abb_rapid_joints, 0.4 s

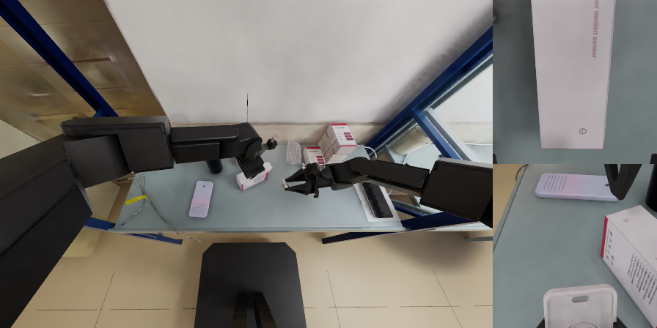R joints -43 47 85 -81 -26 39 -26, 435 -120 122, -3 94 -35, 100 4 1, 27. L joints 58 -18 -92 89 62 12 -78, 496 19 130, 0 0 -100, -89 -46 0, 73. Torso joints 0. Base. Camera 220 26 627, 51 -1 -86, -1 -100 0
T_ROB_R: MoveAbsJ [-42.7,46.6,85.4,-80.5,-25.6,39.5,-26.1], vmax, fine, tool0;
T_ROB_R: g_MoveTo 27.5;
T_ROB_L: MoveAbsJ [57.8,-18.4,-92.2,89.2,61.8,12.0,-77.7], vmax, fine, tool0;
T_ROB_L: g_MoveTo 73.4;
Set_torso [0.0];
Set_base [0.0,0.0,0.0];

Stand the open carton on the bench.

T_ROB_R: MoveAbsJ [-42.6,46.7,85.4,-80.5,-25.8,39.5,-26.1], vmax, fine, tool0;
T_ROB_R: g_MoveTo 21.7;
T_ROB_L: MoveAbsJ [57.7,-16.8,-92.2,86.6,61.4,11.2,-76.4], vmax, fine, tool0;
T_ROB_L: g_MoveTo 74.8;
